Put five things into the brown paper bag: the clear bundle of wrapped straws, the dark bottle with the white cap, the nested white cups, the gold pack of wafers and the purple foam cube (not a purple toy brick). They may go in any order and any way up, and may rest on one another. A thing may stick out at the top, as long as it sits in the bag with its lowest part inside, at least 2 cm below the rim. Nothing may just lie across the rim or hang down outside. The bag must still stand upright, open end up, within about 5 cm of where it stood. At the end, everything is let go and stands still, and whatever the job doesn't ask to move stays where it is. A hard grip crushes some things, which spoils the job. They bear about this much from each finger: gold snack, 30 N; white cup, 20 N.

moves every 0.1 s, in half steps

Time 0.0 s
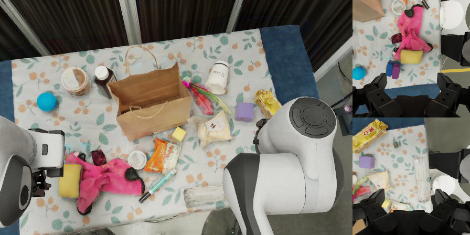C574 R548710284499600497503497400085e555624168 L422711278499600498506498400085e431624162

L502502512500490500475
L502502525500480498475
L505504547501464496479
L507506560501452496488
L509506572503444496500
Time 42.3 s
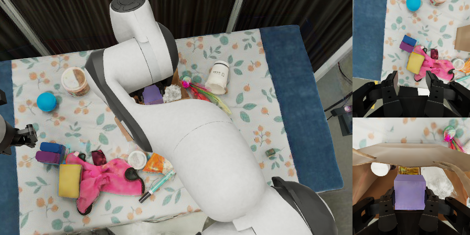C574 R481729329508597477595500531044e527630241 L406707290500600500595500532048e431619175

R498520500
R498508500
hold
hold
hold
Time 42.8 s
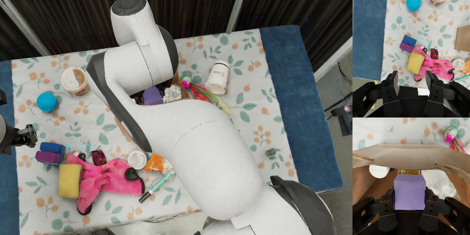C574 R481731329508597477595500531044e527630241 L406707290500600500595500532048e431619175

hold
hold
R500500500500500500514
R500500500500500500514
R500500500500500500514
R500500500500500500508
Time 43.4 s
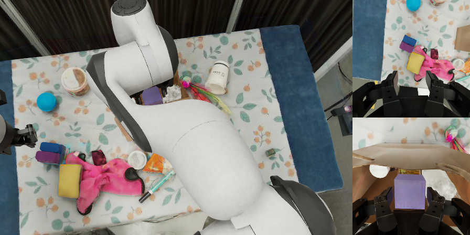C574 R481731329507597477595500531058e527630241 L406707290500600500595500532048e431619175

R500484502
R499466504
R497434508
R499418508
R527420520504504501500
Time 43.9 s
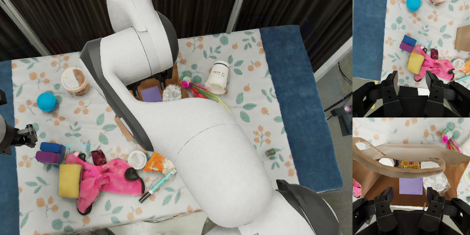C574 R481718330507597478595501531058e529628240 L406707290500600500595500532048e431619175

R556430531510510502500
R596464544518518503500
R612488546522520503500
R620510547526522504500
R618508549526522504500
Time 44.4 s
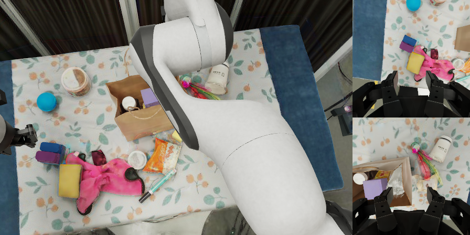C574 R507711343501600494599500514058e539623234 L406707290500600500595500532048e431619175

R611524544528526502500
R605546541530528501500
R580588531533528499500
R559608522533528497500
R527622508529524496500
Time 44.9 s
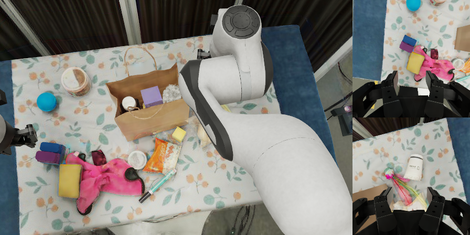C574 R529729351502598520599500489058e544621231 L406707290500600500595500532048e431619175

R514624504527522494500
R504608503521520495500
R502590502519516495500
R502560502513510496500
R502542502511508498500e484516524
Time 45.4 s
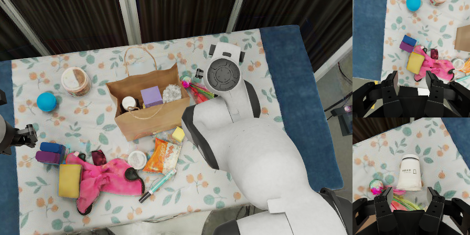C574 R530753351509593534597500474058e537626240 L406707290500600500595500532048e431619175

R500520500506504499500e498506512
R500504502
hold
R496496501
hold
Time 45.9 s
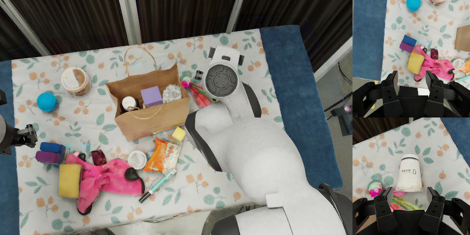C574 R531754351510593536596500473058e537627241 L406707290500600500595500532048e431619175

hold
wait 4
R500520502500502500527
R499538506500502500527
R500564512500502500524
R499574516500502500515
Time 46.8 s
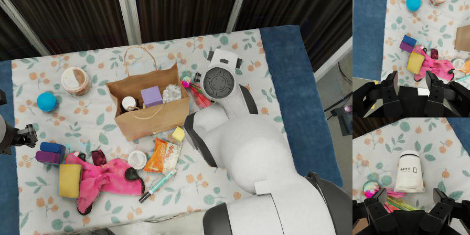C574 R531763352511593535596500472081e534631247 L406707290500600500595500532048e431619175

R501574516500500500507
R499568516
R501560516
R504556515
R502544512
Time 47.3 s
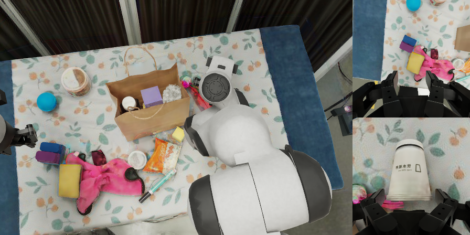C574 R531779355511593535596499472085e530641258 L406707290500600500595500532048e431619175

R502536511
R501518506
R499506504
hold
hold
hold
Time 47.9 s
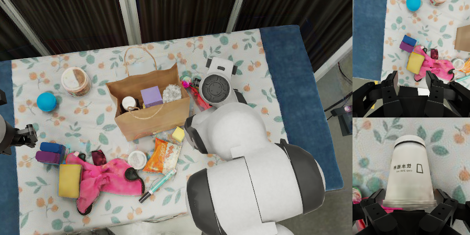C574 R531782356511593535596500472085e529644261 L406707290500600500595500532048e431619175

hold
R500500500500500500482
R500500500500500500482
R500500500500500500486
R500500500500500500495
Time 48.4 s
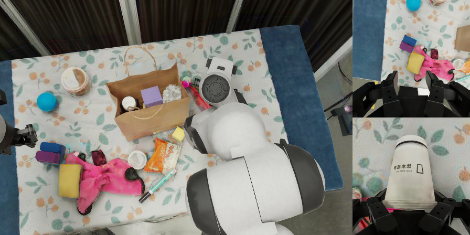C574 R531782356511593536596500472067e529644260 L406707290500600500595500532048e431619175

hold
hold
R500484500
R500466500
R500434498498502500500
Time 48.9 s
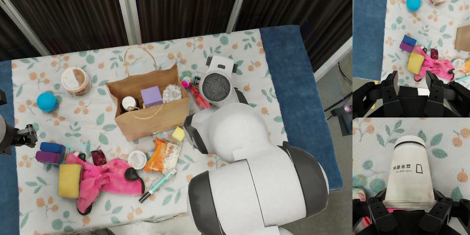C574 R531778356510593536596500472067e531641258 L406707290500600500595500532048e431619175

R501416496496504501500
R495398491487510504500
R494390489479514507500
R488378488470518511500
R485370492466522513500
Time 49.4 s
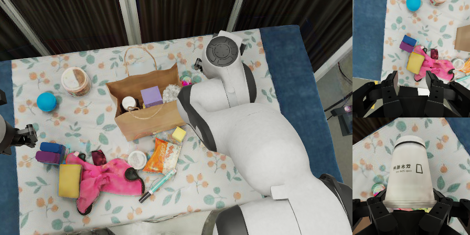C574 R529753354508597523592501462067e539628245 L406707290500600500595500532048e431619175

R483374489463524516500
R481374491465524517500
R483376489467524519500
R486374488467524519500
R476374486466526523500
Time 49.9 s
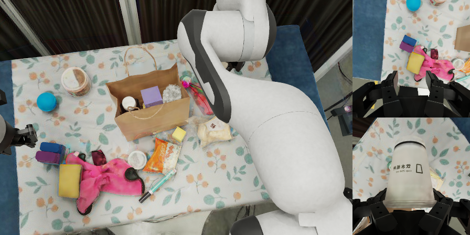C574 R524717350490599489580501440067e543626241 L406707290500600500595500532048e431619175

R466376485463528527500
R439396478463532531500
R420412471462532535500
R397446461468532535500
R387468458470530534500
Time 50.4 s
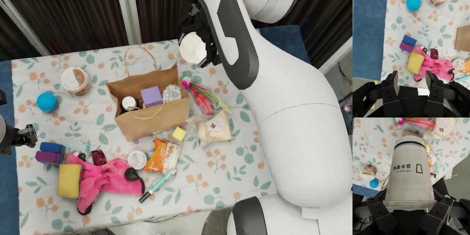C574 R503694342455583467560501420067e544628245 L406707290500600500595500532048e431619175

R382494455477528533500
R379506457479526531500
R383510457483526532500
R384508455483526532500
R401506462487524528500
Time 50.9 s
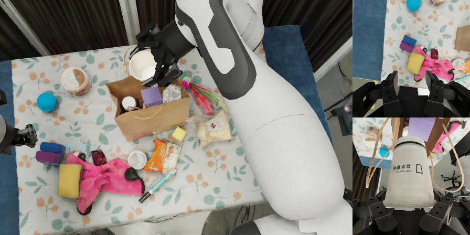C574 R472695331426559468540500408067e543625239 L406707290500600500595500532048e431619175

R416506467490520523500
R443504479493514517500
R460504486496510514500
R483500493497504506500
R496500497
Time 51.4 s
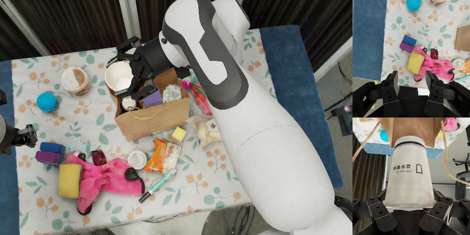C574 R459696327417548473531500405067e542623236 L406707290500600500595500532048e431619175

R504496501
R504498499
R504500499
hold
hold
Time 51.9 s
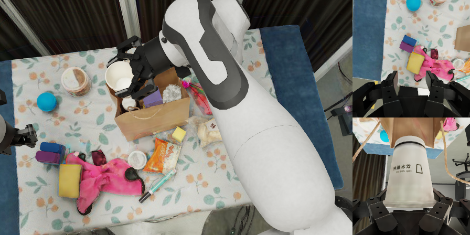C574 R460696327417548472531500405067e542623236 L406707290500600500595500532048e431619175

hold
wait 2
R500514500
R502528500
R504556503
R503572505
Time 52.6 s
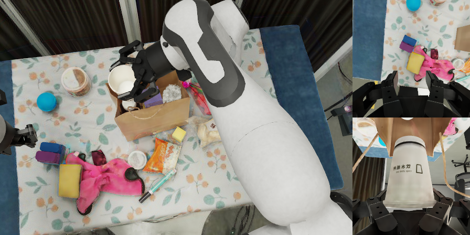C574 R461703327417549472532499405067e541624238 L406707290500600500595500532048e431619175

R501572504
R501564504
R499544504
R500536502
R500530502
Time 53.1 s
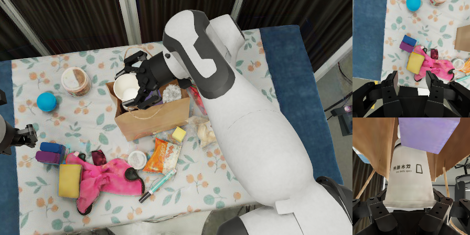C574 R461716327417549472532499405067e539627243 L406707290500600500595500532048e431619175

R500530502
R500518502
R498506502
hold
hold
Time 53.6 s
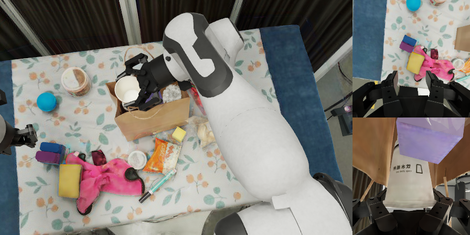C574 R461719327417549472532499405067e538628244 L406707290500600500595500532048e431619175

hold
hold
hold
R500500502502500500513
R500500500502500500513
R500500500500500500510
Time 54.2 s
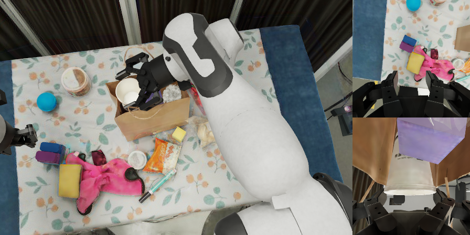C574 R461719327417549472532500405079e539628244 L406707290500600500595500532048e431619175

hold
R506484501
R510470504
R523446506
R533438507501500496500
